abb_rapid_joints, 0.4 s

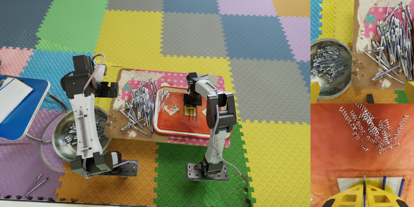R joints 11 118 80 -54 0 15, 362 -159 17, -2 0 -100, -8 -100 0, 2. L joints 13 76 98 -84 7 12, 273 274 317, 48 -1 -88, -1 -100 1, 94. Camera -132 35 984, 46 1 -89, 4 -100 1
T_ROB_R: MoveAbsJ [10.8,117.8,80.2,-53.7,0.3,15.3], vmax, fine, tool0;
T_ROB_R: g_MoveTo 1.6;
T_ROB_L: MoveAbsJ [13.4,76.4,97.8,-83.6,7.5,12.3], vmax, fine, tool0;
T_ROB_L: g_MoveTo 94.0;

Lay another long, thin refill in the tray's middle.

T_ROB_R: MoveAbsJ [10.7,118.1,80.1,-52.9,0.0,15.1], vmax, fine, tool0;
T_ROB_R: g_MoveTo 0.0;
